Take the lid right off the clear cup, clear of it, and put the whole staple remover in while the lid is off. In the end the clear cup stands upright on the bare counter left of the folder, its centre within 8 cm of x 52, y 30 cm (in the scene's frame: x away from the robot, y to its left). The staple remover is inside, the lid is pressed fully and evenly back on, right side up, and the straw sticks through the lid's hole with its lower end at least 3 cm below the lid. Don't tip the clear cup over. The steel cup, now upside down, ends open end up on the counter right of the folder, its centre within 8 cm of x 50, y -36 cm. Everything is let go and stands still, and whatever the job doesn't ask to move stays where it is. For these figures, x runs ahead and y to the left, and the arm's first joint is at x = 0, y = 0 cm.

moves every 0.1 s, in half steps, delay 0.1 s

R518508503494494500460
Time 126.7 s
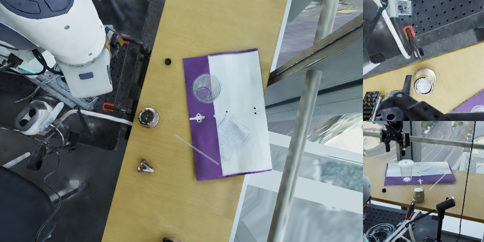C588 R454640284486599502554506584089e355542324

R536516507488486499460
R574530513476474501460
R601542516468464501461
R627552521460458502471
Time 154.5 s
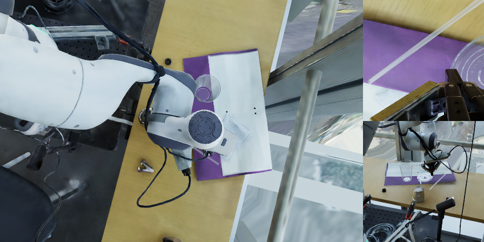C588 R519701240506599491469511594003e422569279

R438412509502518504498
R423412513502520504498
R403430516504524506498
R387448517504528506498
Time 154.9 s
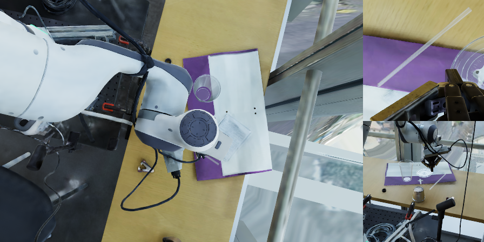C588 R511691241504600492475508596003e416562282

R375470519504530506498
R371484521502530504498
R369492521502530504498
R373492521502530502498
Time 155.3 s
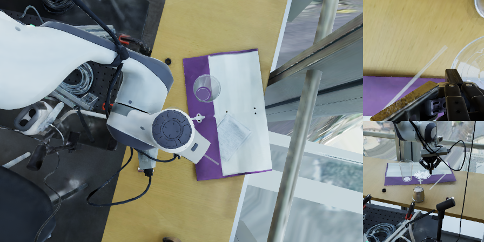C588 R492688244498600496487504599003e407554288

R381492517500530500498
R387490513498530498498
R414500506496524498498
R440512503496520496498
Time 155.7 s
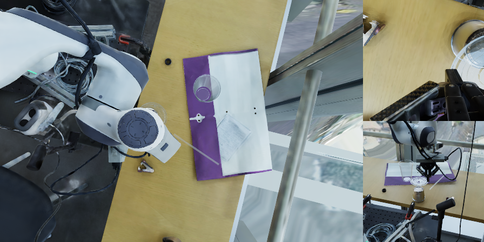C588 R472688247493600499499501600003e400548293

R472522499494514494498
R494530494494510494498
R508528490494508494498
R515524487494506494498
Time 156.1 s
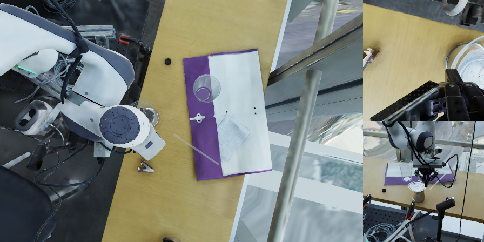C588 R468691249494600499502501600003e398547294

R519524483494504494498
R521526483494504496498
R521522483494504496498
R521516483494504496498
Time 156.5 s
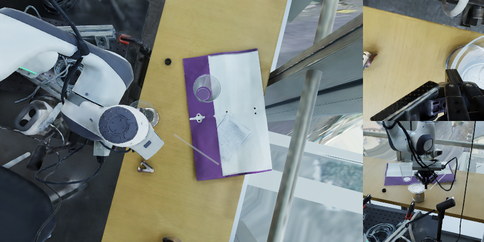C588 R468694249494600499503501600003e399548293

R523510483494504496498
R523508481494504496498
R523506481494504496498
R523506481494504496498
R523506481494504496498
R523506481494504496498
R523506481494504496498
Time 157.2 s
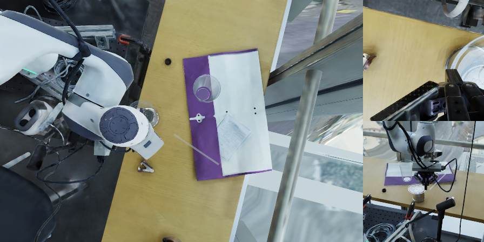C588 R468694249494600499503501600003e399548292

R521506485494502496498
R516506489
R510504494
R506502496
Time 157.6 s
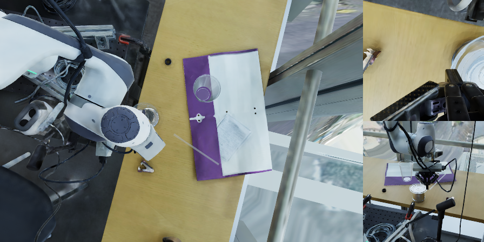C588 R470695247496600497504503600003e400549292

R506500496
R504500498
R504500498
R504500498
R504500498
R504500498
R504500498
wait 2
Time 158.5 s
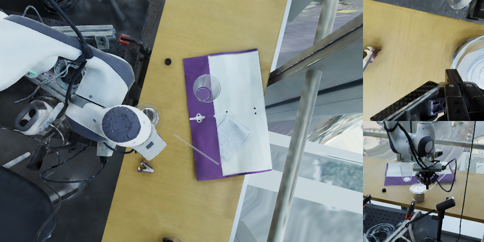C588 R470695247496600496504504600003e400549291

hold
hold
hold
R498500500500500500520
R498500500500500500520
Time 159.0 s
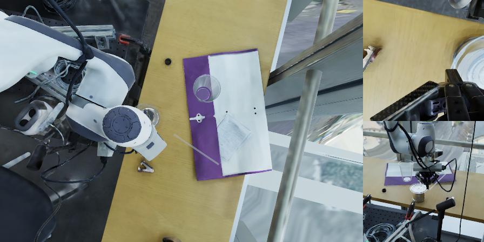C588 R470695247496600496504504600005e401549291

R498500500500500500517
R498500500500500500507
R500500500
R500500500
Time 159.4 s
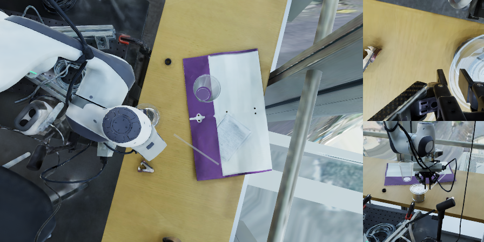C588 R471695246496600496505504600022e400549291

R500498500
R500498500
R500498500
R500498500
hold
R500482500
R500466500
R503454486504504506524
R503444474505506514524
R510456442509514526521
R520472415512520537512
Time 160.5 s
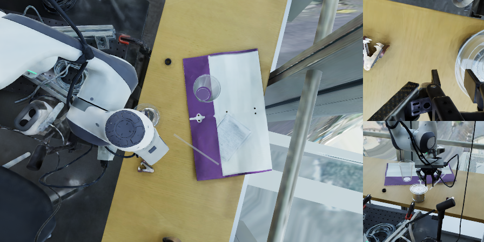C588 R472690242492600497507504600044e401550290

R529498391516526547500
R539524376518530553500
R545554372520532557500
R549568382520530555500
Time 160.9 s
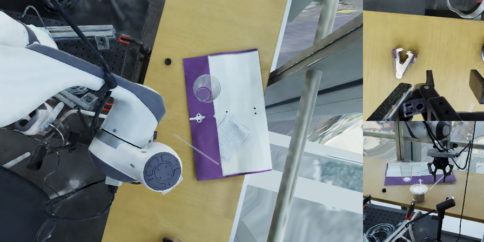C588 R473687226469595505520501598046e410560281

R544566410516524545500
R550560416512522539500
R547546424513520535500
R536532445511516528500
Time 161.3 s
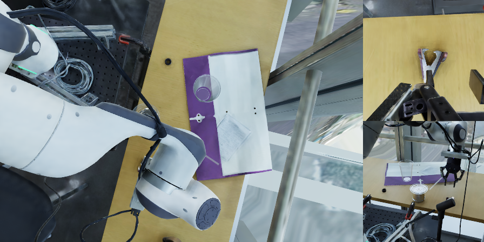C588 R476696214451585516531500595046e425582269

R532530459509514522500
R527526469507512516500
R521516483508508510500
R516508493506506506500
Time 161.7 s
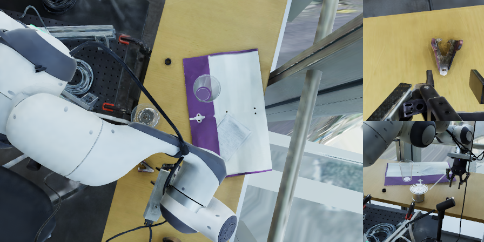C588 R480701208443580521536502593046e432601265

R510502500506504502500
R506496504506502502500
R502494508506502502500
R500494510506502502500
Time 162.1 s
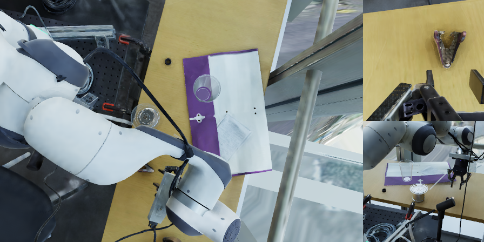C588 R481702207443580521537502593046e433607264

R498494510506502502500
R498496510506502502500
R496496510506502502500
R496496512506502502500
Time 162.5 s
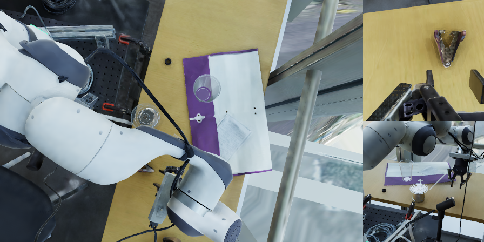C588 R481701207443580521537502593046e433608264

R496496512506502502500
R496496512506502502500
R496496512506502502500
R496496512506502502500
R496496512506502500500
R498496510506500500500
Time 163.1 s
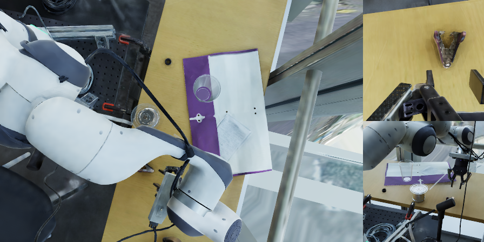C588 R481701207442579521537502593046e434608264

R500498508
R500498508
R502498508
R502498508
R502498508
R500498506
R500498506
R500498506
R500498506
R490510512506504498500
R481524515504508498500
R467542519504512498500
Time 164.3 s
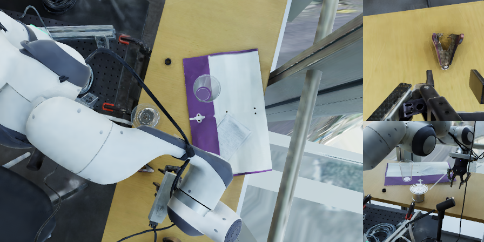C588 R479702208442578523538501592046e433608264

R455556522502516498500
R457554522502514496500
R461542522500512496500
R469526523500508496500
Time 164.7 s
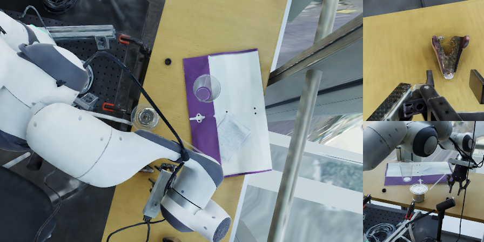C588 R474711210443578527543500590046e432607262

R475516523500506496500
R479510521500504496500
R481510519498504496500
R485504515498504496500
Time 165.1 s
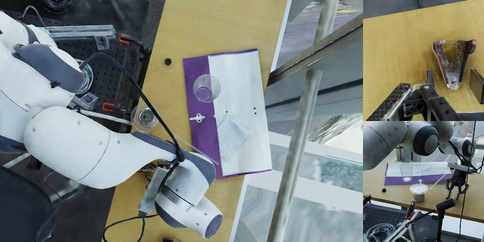C588 R472714211443577528544500590046e431606262

R489500514498504496500
R494494512500504496500
R496494510500504494500
R496494510500504494500
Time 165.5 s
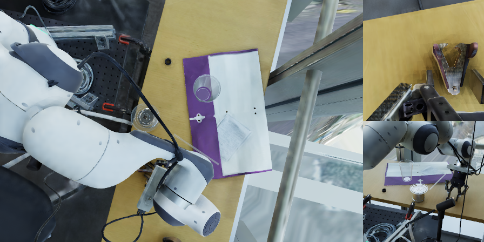C588 R471715212443577528544501590046e431605262

R496494510498504494500
R496494510
R498494510
R498494510
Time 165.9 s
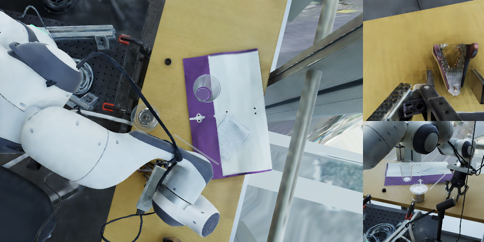C588 R471715212443578528545501589046e430604262

R498496510
R498496510
R498496510
R498496510
R498496510
R496494510
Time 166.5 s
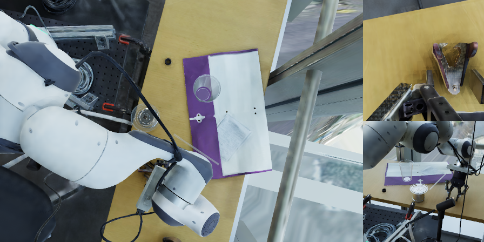C588 R471715211445579527545501589046e430603262

R492498512
R489502514
R491508514
R491512514
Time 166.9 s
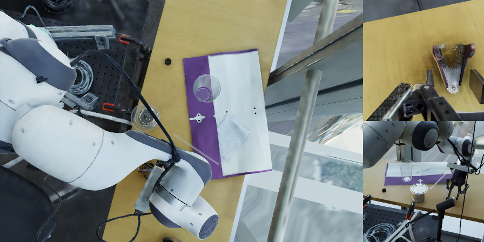C588 R471713211446580527546501589046e429600262

R494512512
R494512510
R494510510
R494510510
R494510510
R494510510
R494512512
R493516514
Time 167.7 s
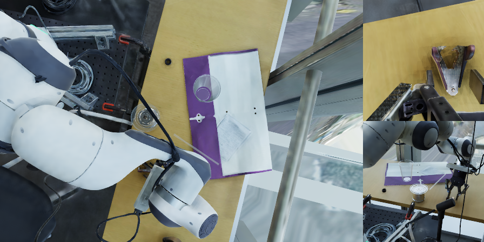C588 R471713212446579527546501589046e429600262

R494514512
R496512510
R498508508
R498506506
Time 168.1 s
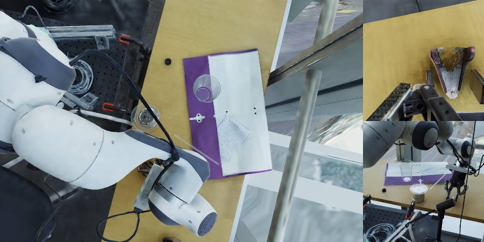C588 R470714213446579528546501589046e429600262

R498506506
R498506506
R498506506
R500504504
R502504504
R502502502
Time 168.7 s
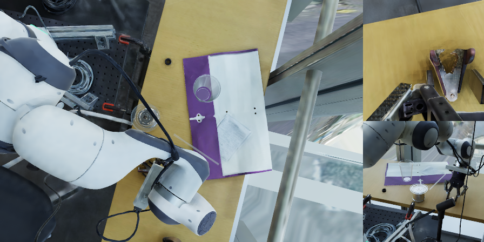C588 R470715213445579528546500589046e429600262

hold
hold
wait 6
R500502500500500502460
R500502500500498502460
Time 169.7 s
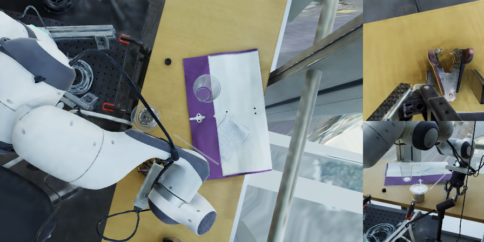C588 R470715213446579528546500589038e429600262

R500502500500498502460
R500502500500498502467
R498502498500498502477
R498502498500498502478
